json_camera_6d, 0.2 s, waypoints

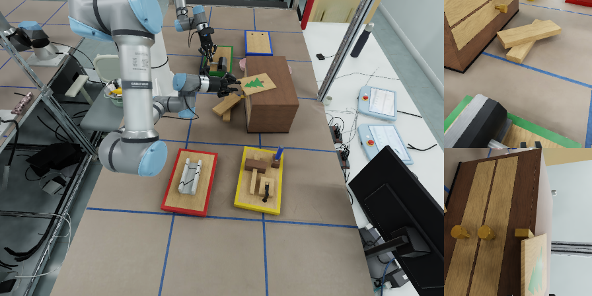R 77 -313 1151, 87 -8 48, 33 -64 -70, 40. L -75 -585 1513, 24 95 21, -93 29 -21, 12. Camera 1006, 1 -57 -82
{"right": {"position": [0.077, -0.313, 1.151], "rotation": [-0.360, -0.767, 0.531, 0.329, -0.637, -0.697], "gripper": 0.040}, "left": {"position": [-0.075, -0.585, 1.513], "rotation": [0.261, 0.142, -0.955, -0.934, 0.285, -0.213], "gripper": 0.012}}

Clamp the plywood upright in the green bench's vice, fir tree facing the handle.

{"right": {"position": [0.078, -0.313, 1.152], "rotation": [-0.358, -0.768, 0.532, 0.330, -0.636, -0.697], "gripper": 0.040}, "left": {"position": [-0.075, -0.585, 1.513], "rotation": [0.261, 0.141, -0.955, -0.934, 0.285, -0.213], "gripper": 0.000}}
